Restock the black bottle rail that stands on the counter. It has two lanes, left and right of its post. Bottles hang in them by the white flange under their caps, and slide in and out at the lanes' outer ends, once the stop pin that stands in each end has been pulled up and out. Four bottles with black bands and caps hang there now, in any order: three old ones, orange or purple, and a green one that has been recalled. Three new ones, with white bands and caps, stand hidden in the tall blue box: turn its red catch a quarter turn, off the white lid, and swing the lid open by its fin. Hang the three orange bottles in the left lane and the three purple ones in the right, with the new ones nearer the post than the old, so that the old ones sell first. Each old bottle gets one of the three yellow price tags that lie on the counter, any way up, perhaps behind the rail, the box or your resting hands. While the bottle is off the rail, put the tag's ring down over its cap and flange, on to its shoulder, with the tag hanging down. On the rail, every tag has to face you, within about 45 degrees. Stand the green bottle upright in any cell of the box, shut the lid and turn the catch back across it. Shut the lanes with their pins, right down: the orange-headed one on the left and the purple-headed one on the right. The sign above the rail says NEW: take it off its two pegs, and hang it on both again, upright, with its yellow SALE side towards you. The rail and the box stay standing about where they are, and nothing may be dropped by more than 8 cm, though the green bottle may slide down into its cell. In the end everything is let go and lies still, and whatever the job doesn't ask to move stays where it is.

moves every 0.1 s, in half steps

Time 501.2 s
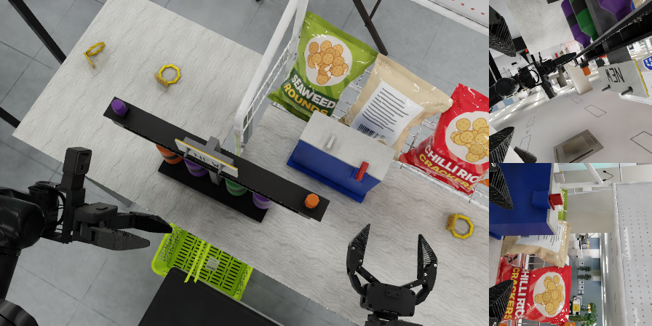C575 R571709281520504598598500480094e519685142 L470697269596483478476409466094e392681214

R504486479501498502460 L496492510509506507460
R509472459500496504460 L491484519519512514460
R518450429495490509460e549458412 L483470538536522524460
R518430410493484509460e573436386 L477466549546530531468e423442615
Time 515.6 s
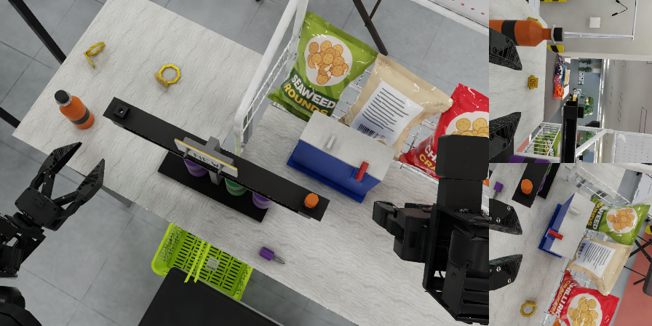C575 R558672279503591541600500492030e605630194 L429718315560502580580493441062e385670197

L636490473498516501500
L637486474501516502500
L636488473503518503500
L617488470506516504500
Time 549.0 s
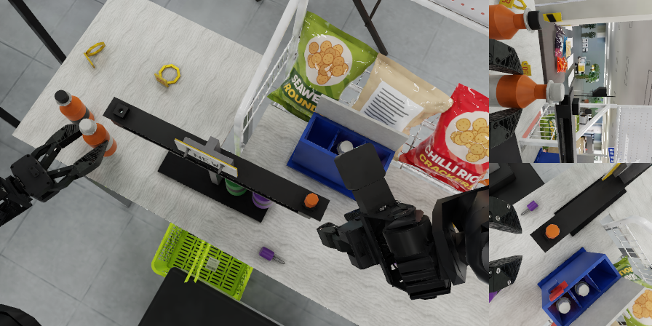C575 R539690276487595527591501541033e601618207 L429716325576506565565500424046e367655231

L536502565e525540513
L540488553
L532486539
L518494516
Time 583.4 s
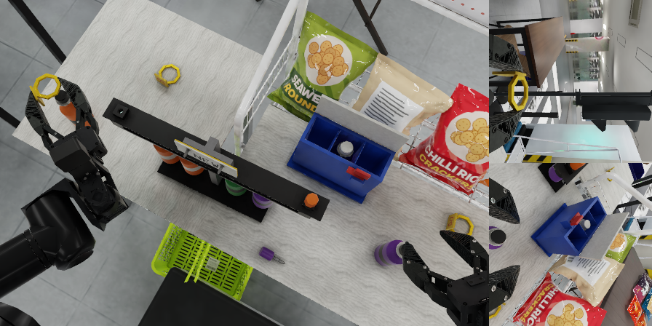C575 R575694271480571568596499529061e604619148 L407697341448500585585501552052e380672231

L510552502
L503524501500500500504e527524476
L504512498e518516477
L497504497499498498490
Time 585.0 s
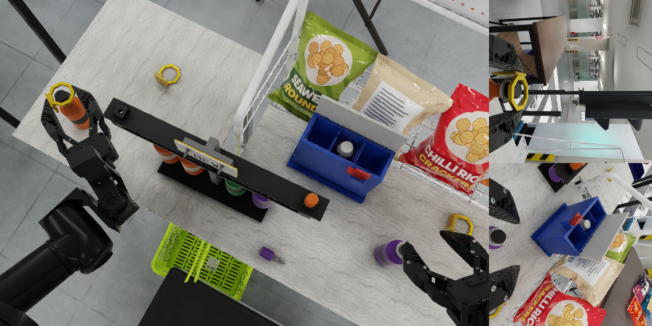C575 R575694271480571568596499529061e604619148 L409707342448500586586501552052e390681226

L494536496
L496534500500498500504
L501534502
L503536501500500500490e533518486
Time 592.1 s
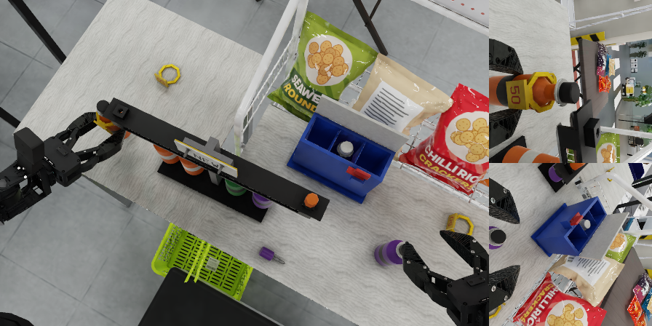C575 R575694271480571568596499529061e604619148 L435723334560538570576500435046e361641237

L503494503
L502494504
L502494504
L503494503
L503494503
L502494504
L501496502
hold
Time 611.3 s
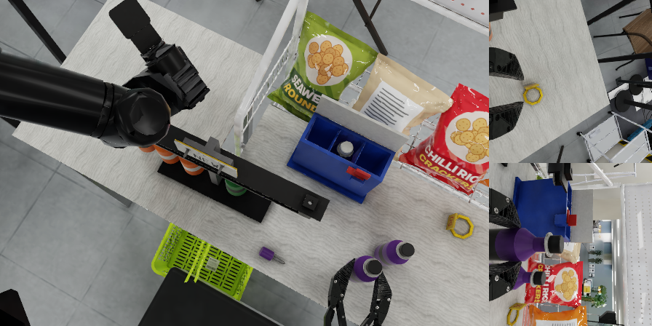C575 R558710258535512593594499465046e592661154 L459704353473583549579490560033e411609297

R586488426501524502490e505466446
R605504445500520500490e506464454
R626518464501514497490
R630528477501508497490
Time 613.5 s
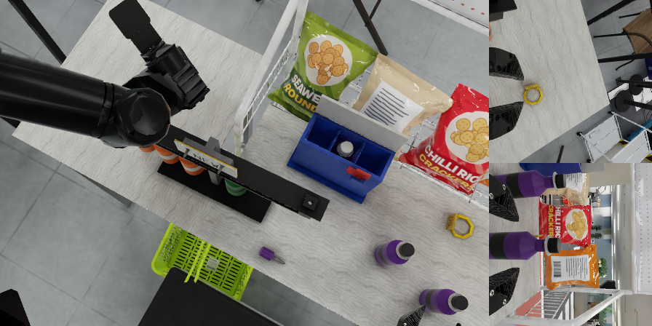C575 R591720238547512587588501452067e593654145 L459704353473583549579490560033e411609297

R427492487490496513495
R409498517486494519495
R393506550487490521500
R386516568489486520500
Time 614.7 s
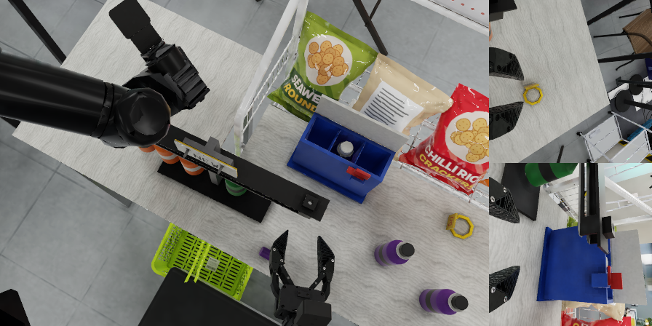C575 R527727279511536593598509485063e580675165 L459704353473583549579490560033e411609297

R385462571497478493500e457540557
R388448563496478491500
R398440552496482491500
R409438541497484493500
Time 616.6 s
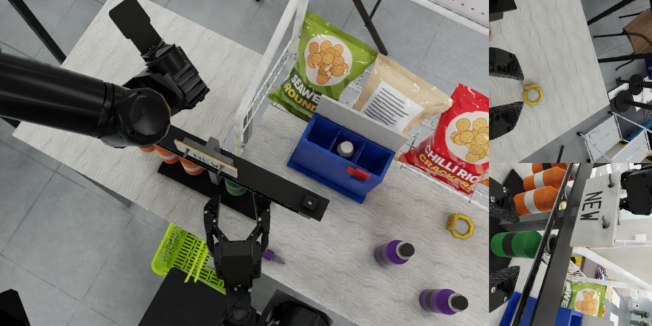C575 R497714296497541591600500503063e568683185 L459704353473583549579490560033e411609297

R499518553
R500514541
R500510530
R499504518500500500473
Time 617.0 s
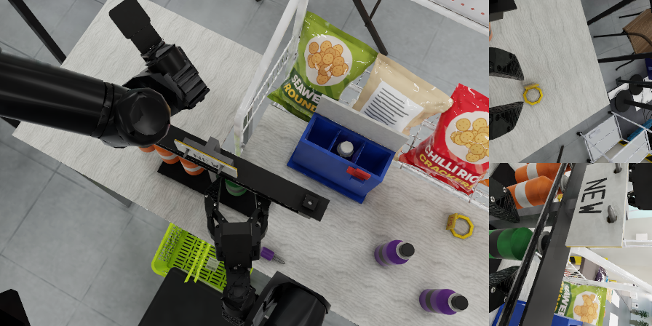C575 R497717303498540591600499503060e565684189 L459704353473583549579490560033e411609297

R499500507500500500473
R497498503500500500479
R497498503500498500491
R499498503501498502491
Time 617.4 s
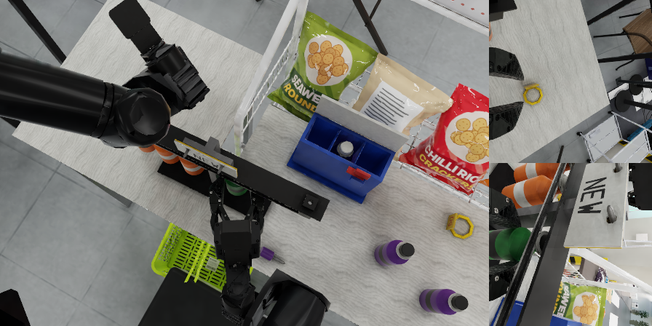C575 R497717304497541591600499503046e565684190 L459704353473583549579490560033e411609297

R499498503501500502491
hold
hold
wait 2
R523498488
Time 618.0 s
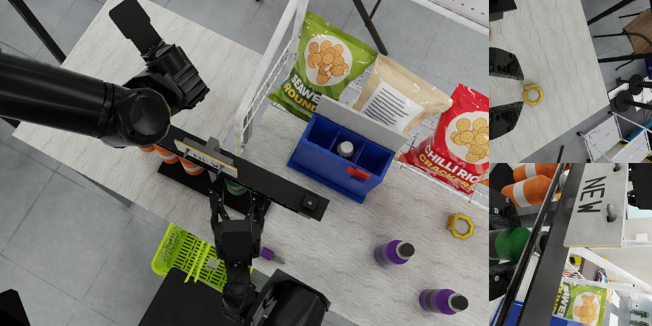C575 R497717304497540591600500503046e566683189 L459704353473583549579490560033e411609297

R548498475
R571500463
R579498460
R584498458
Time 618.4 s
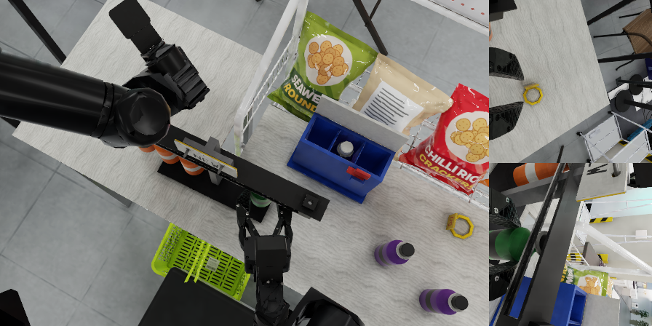C575 R512717297497540591600500503046e577678180 L459704353473583549579490560033e411609297

R584498458
R582498458e547460432
R582498458e542456430
R586498457
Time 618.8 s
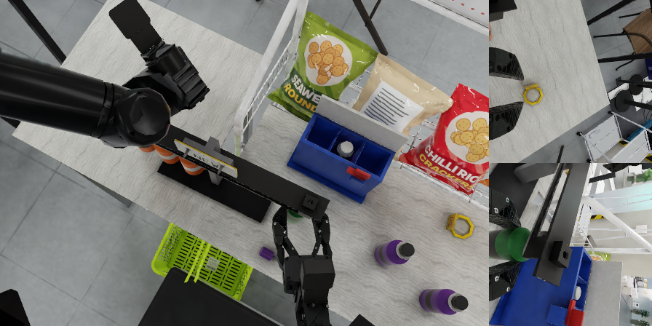C575 R528717288497540591600500503046e587669167 L459704353473583549579490560033e411609297

R586498457
R582494458
R579488460
R561468474499502498490
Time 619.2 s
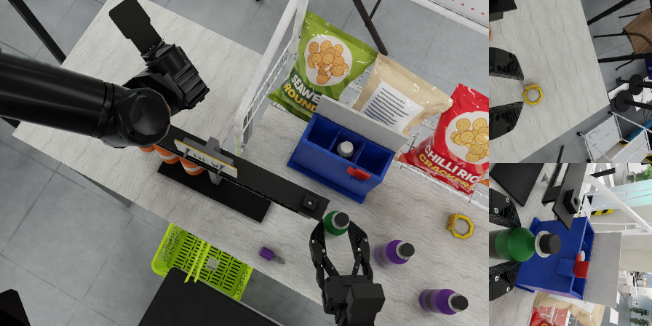C575 R545715280498541591600500503046e595657157 L459704353473583549579490560033e411609297

R543456484499504498490
R533412501502508499490
R535380511502514499490
R526356530504516500490
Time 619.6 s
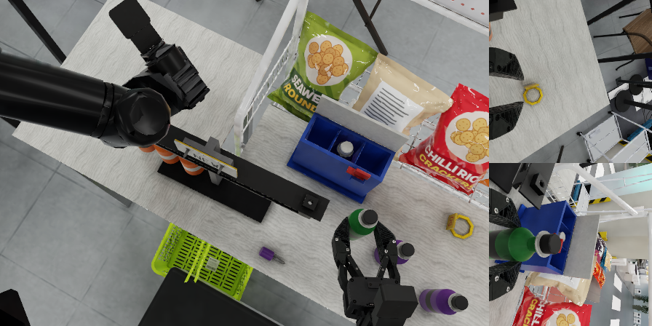C575 R553698280505542590600500494046e600648156 L459704353473583549579490560033e411609297

R522356541504518498490e512490528
R521364559506520498490e502526560
R519372575506522499490
R519422585504520500490
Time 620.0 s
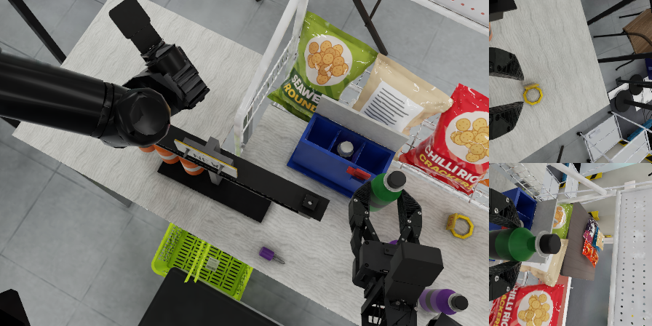C575 R557675292520542589598500478046e599652168 L459704353473583549579490560033e411609297

R519462592506518498490
R522524582501518497490
R519558575500514500490
R512564545498508501490
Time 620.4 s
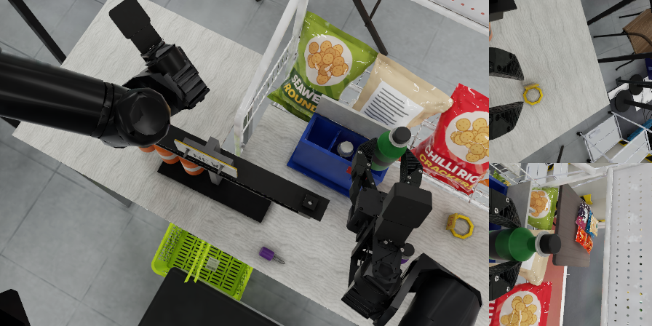C575 R561679308530540587595500468046e593661183 L459704353473583549579490560033e411609297

R506550519
R502528506
R500512500e490512498
Re493510499
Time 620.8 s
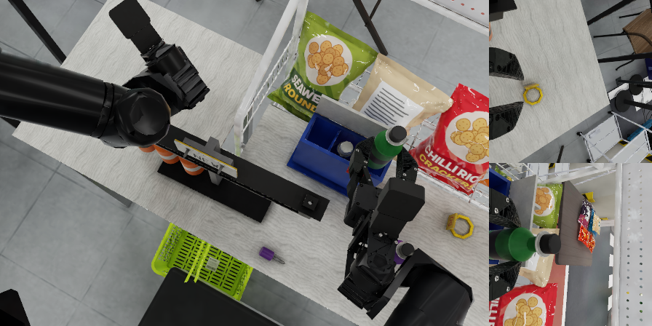C575 R561684309530541586594500467046e591664184 L459704353473583549579490560033e411609297

hold
hold
hold
R498510501
R500522500
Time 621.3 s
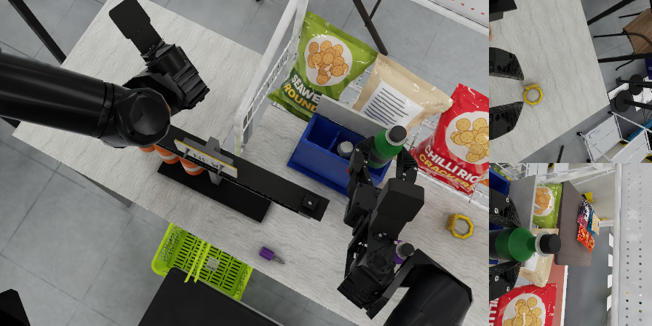C575 R561685309530540587594500467046e591665183 L459704353473583549579490560033e411609297

R499532498
R499532498
R499544498
R499560498
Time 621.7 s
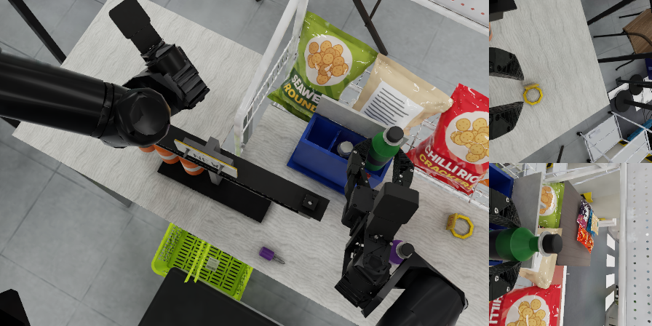C575 R562691310530539587594500467046e590667182 L459704353473583549579490560033e411609297

R498570494494500502490
R498550496
R499530498
R498516496
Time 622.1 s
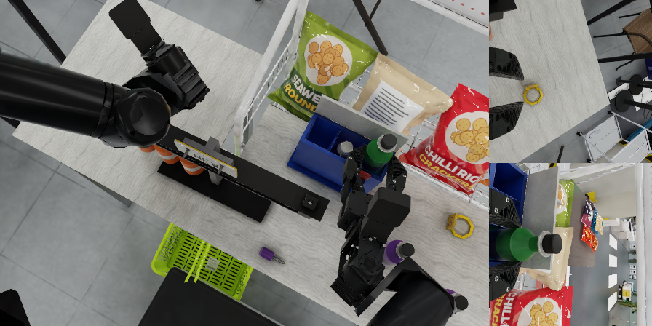C575 R561697310530539587594501467046e588669180 L459704353473583549579490560033e411609297

R498516494
R498516494
R498516494
R498516494
R498516494
R498516494
R498514494496500500514
R498510494496500500512
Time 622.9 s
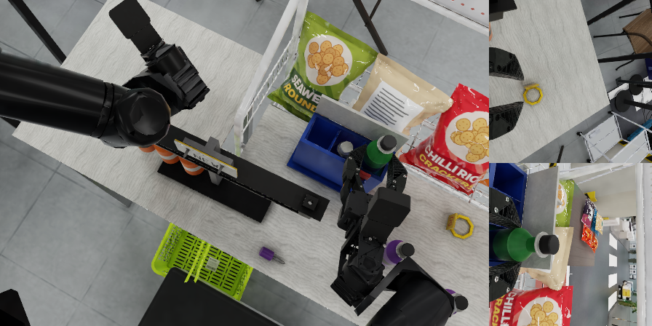C575 R561697310530540587594501467050e588669180 L459704353473583549579490560033e411609297

R498508494496500500509
R499500498
R497478493
R496464484
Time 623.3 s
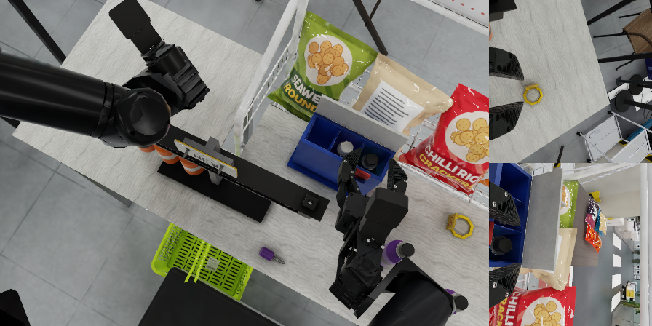C575 R560696308530542586594500467056e589668180 L459704353473583549579490560033e411609297

R494454481496494500500
R492454477489488500500
R495452487477480503477
R493460494464472507477
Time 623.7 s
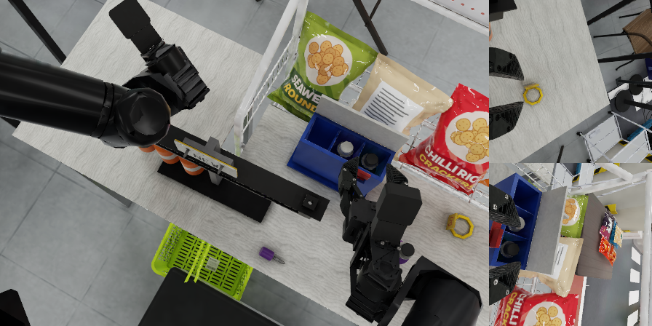C575 R556691303517556581598499480046e594660184 L459704353473583549579490560033e411609297

R498458512457472507482
R500468522451472508493
R493486535448476505500
R491506541446482501500
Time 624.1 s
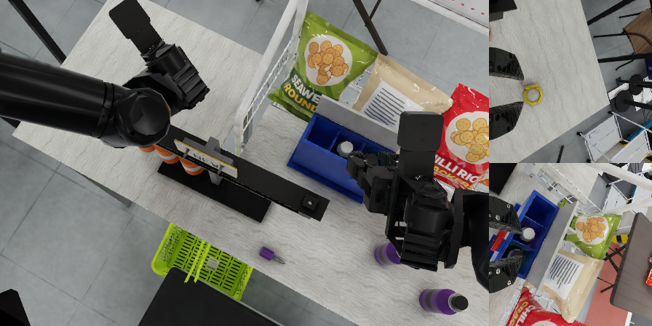C575 R553689306499583555600502500034e595646205 L459704353473583549579490560033e411609297

R480528541452484499500
R482536540456488495500
R485534526469494494500
R491522519482496494500
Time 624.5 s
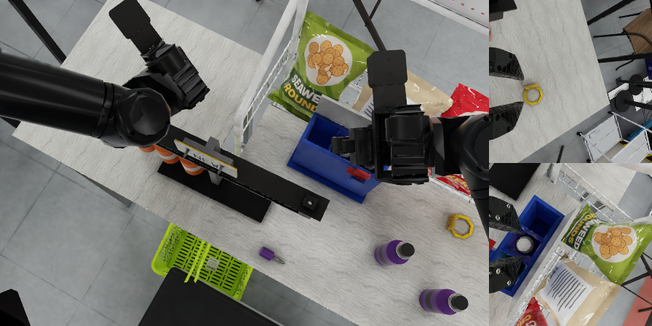C575 R549696312497595531600500508034e584635227 L459704353473583549579490560033e411609297

R499512507492498497500
R502502504e498486505
R504498500e504488498
R504496500
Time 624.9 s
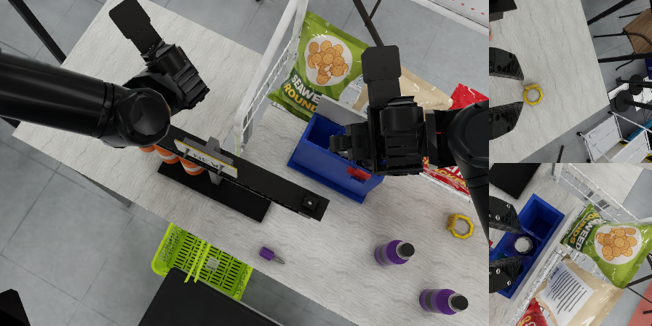C575 R549697313498596529600500508034e582633229 L459704353473583549579490560033e411609297

hold
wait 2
R503520501
R502540499
R498546496
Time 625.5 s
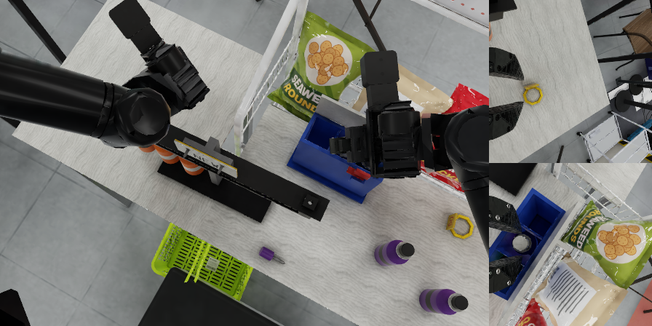C575 R549702313499596529600499508034e582635229 L459704353473583549579490560033e411609297

R497538497
R497522499501500502491
R498516496498500501491e506494498
R501512497498500501478e506486499
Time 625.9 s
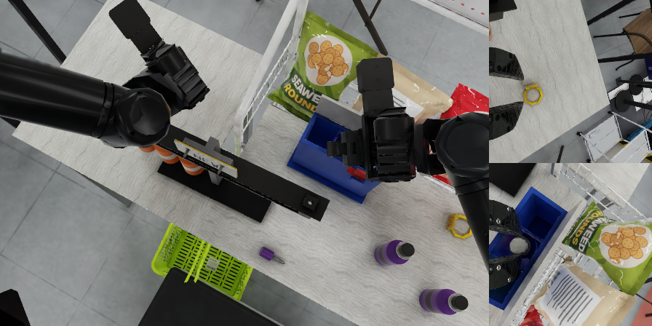C575 R548705313497596529600501508026e582636228 L459704353473583549579490560033e411609297

R506506498499500498482
R506504498499500498487
R506504498499500498487
R506504498499500498487
R506504498
R506504498
R504504498
R504504498
R504504498
R506482498
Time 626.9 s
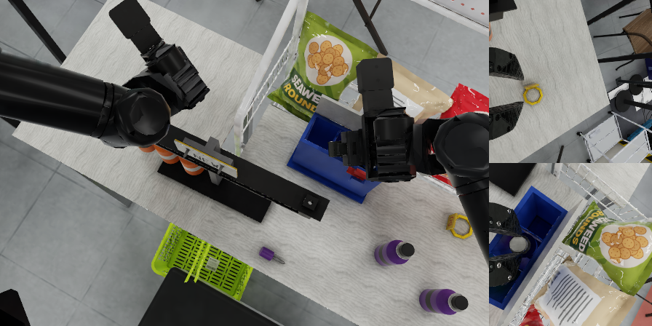C575 R548705313497596529600500508024e582634228 L459704353473583549579490560033e411609297

R506462499
R503442503
R501434506
R501434506
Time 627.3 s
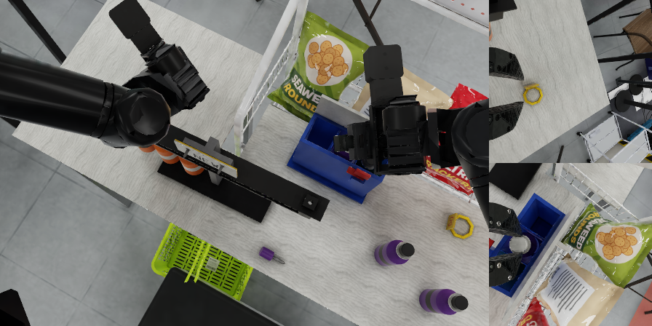C575 R549695312498596528600500508024e583629229 L459704353473583549579490560033e411609297

R500434504
R500434504
R502434504
R502434504e503442501
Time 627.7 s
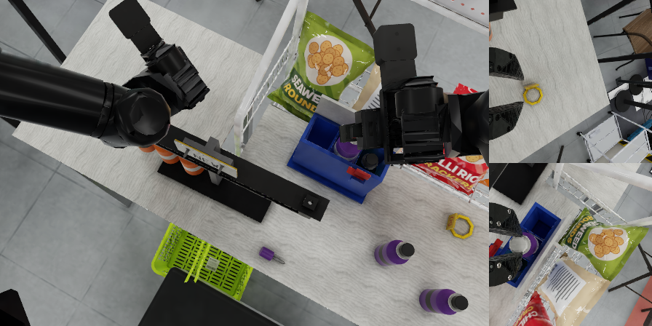C575 R549683312497596528600500508024e583621230 L459704353473583549579490560033e411609297

R500434504e502438499
R504432505
R502434504
R499432498
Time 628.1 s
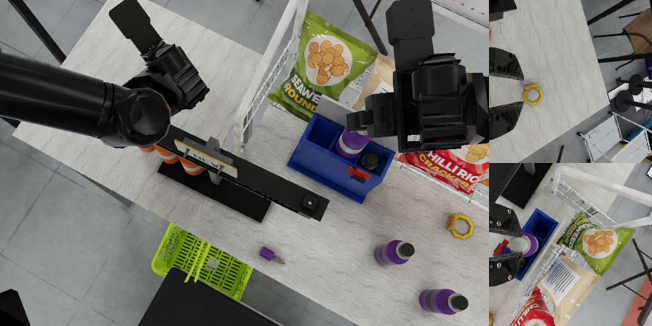C575 R549670312498596528600500508024e584610229 L459704353473583549579490560033e411609297

R497430493
R493438453502498499490e530434457
R492444414502496499490e554432427
R498460392501486497490
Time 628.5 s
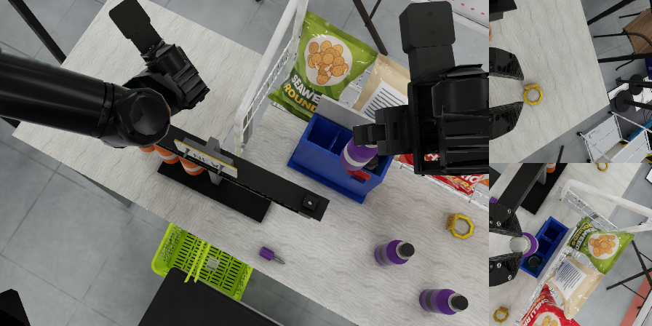C575 R548659301497596529599500510024e589600221 L459704353473583549579490560033e411609297

R498476388502478499490
R504516412500474500490
R508544438500470500490e531518456
R504592464499476503490e523550477
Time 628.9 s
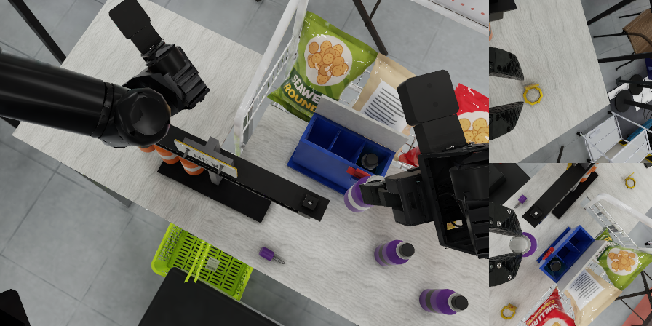C575 R550664285492596528596499528024e598603209 L459704353473583549579490560032e411609297

R506622482500482500490
R491640489499490503490
R480636493500498504490
R476612495499504503490
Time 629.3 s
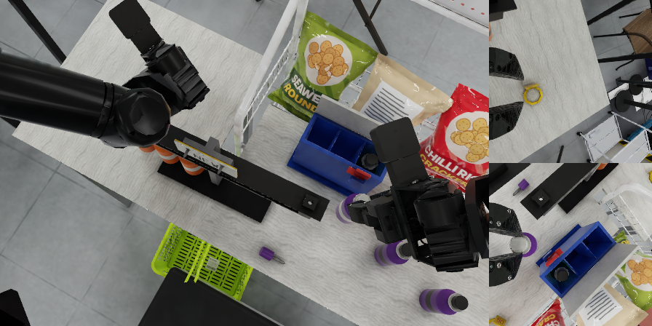C575 R550691283491596528595499532024e600620208 L459704353473583549579490560032e411609297

R477590492497508503490
R483562496
R488548497
R489534500
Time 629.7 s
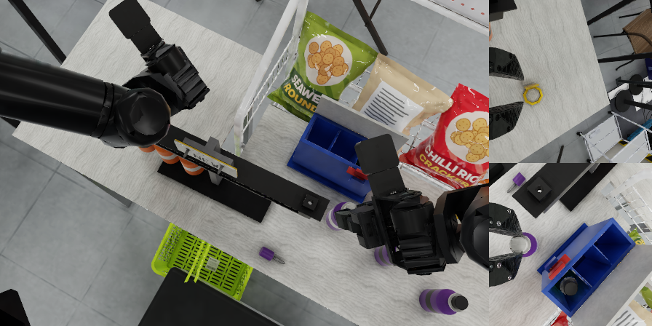C575 R548704283492596527596500529024e600628207 L459704353473583549579490560032e411609297

R492530501
R493516503
R493502503
R494496502
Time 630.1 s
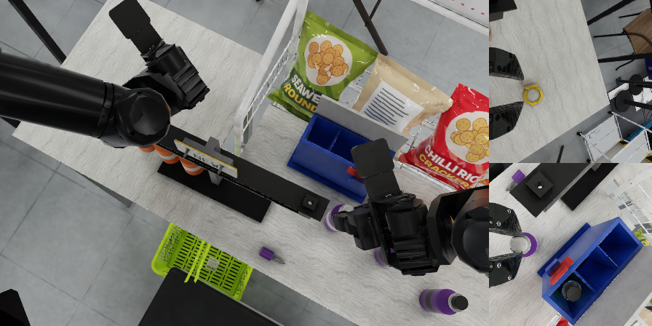C575 R548708282492596527595500530024e599630207 L459704353473583549579490560032e411609297

R494496502
R495496504
R495496504
R497498503
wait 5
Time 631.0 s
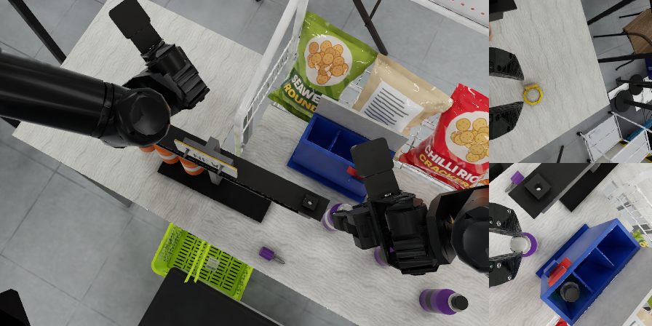C575 R547707283491596527595500530024e599630207 L459704353473583549579490560032e411609297

R500500500500502500523
R500498500500502500523
R498474496500500500519
R500448496500500500508
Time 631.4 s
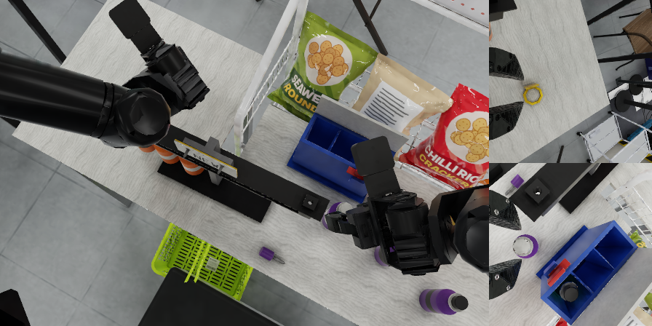C575 R547704283490596527596501529044e600628207 L459704353473583549579490560032e411609297

R505438507503508501485
R506442515504516505483
R505446543504528509487
R506444571502538510494
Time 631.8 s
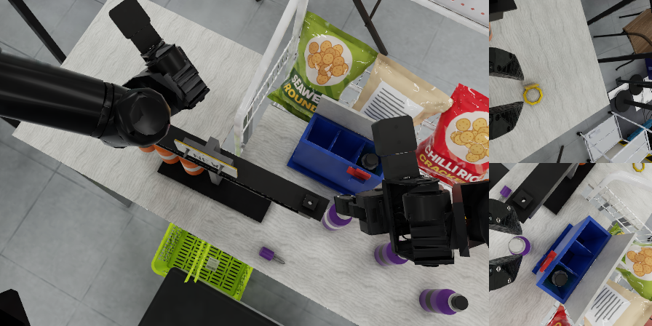C575 R547692289490595531599506514029e599623209 L459704353473583549579490560032e411609297

R506446595501542506500
R505450609498544505500
R505458613494546502500
R509466613493550499500
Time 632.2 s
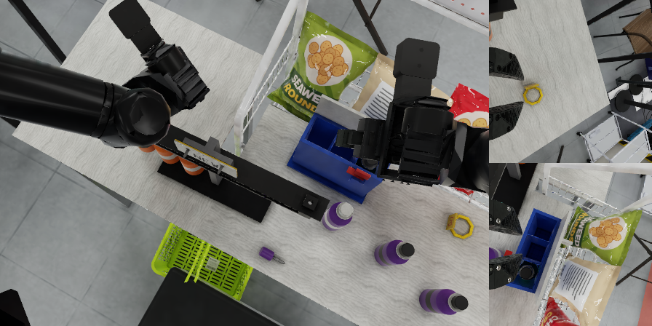C575 R547682311497595531598509482028e590618223 L459704353473583549579490560032e411609297

R507484599490548496500
R508496586485544491500
R507506558487532490500
R506508534492524492500
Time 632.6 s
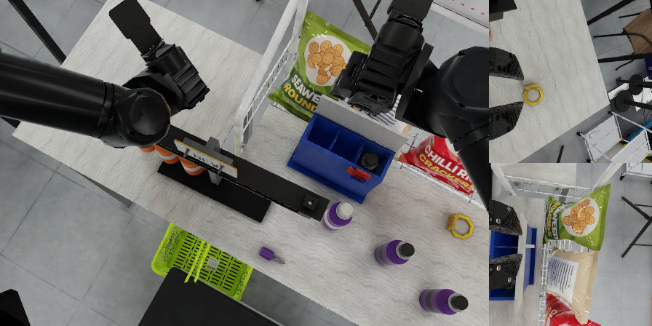C575 R548681327509597523590502456028e574615237 L459704353473583549579490560032e411609297

R510508513496514495500
R503504501
R506502498
R503502497
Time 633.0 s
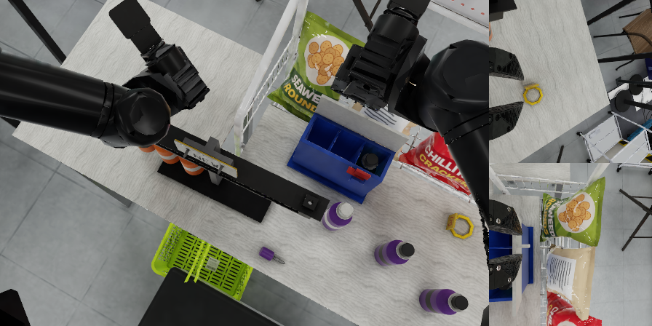C575 R548682328511597522588500453028e572615238 L459704353473583549579490560032e411609297

R503502497
R503502497
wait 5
R503520501
R503542503
R505550502
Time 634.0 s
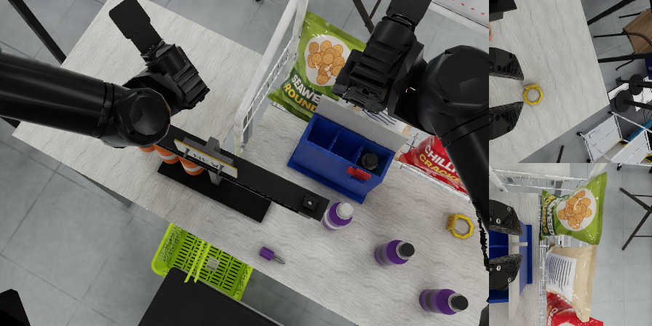C575 R549686328511597522588500452028e572617238 L459704353473583549579490560032e411609297

R503544503
R499524503498500501477
R498512501498498501477
R496504502500498500484
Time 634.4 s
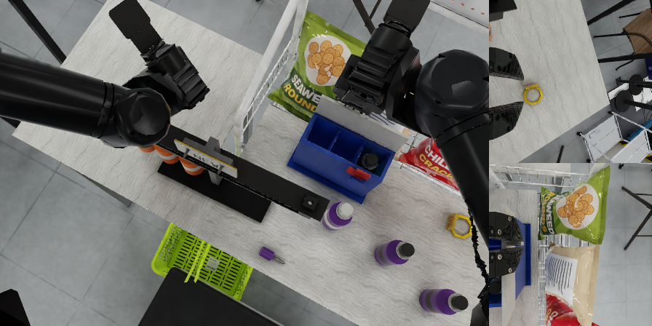C575 R549690329511597521588501452007e571619239 L459704353473583549579490560032e411609297

hold
hold
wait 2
R493498483501500497505
R484492468503500497500
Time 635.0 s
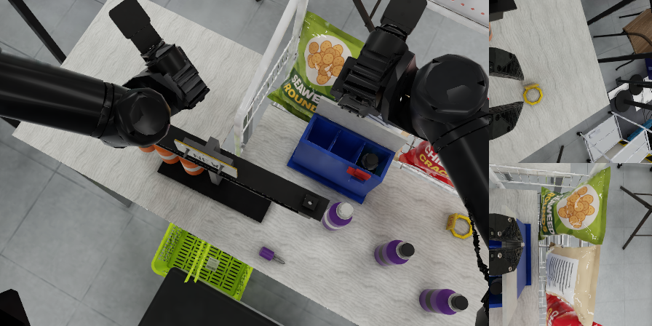C575 R548690327512597522588500452006e573619238 L459704353473583549579490560032e411609297

R478496457504498498500
R476502454504498498500
R476512454506498498500
R477520456e531496476
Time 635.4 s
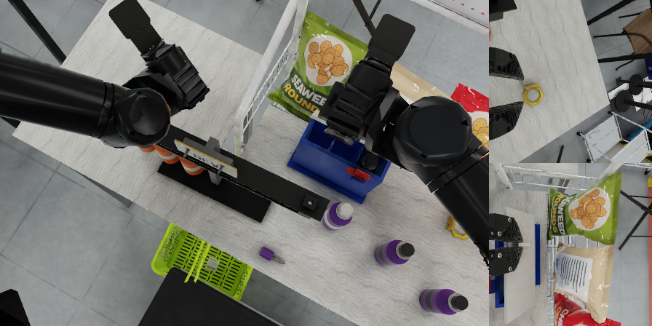C575 R544690319514595527588500452006e581621232 L459704353473583549579490560032e411609297

R478528457504500498500e523492482
R480534463505500496500
R483542466
R485546469502498499500
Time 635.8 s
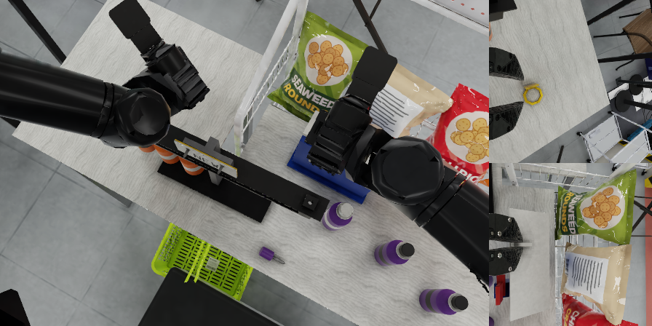C575 R541696313516594530588500452006e584621229 L459704353473583549579490560032e411609297

R490540481e505500496
R495534487e499492503
R499516492
R498512494
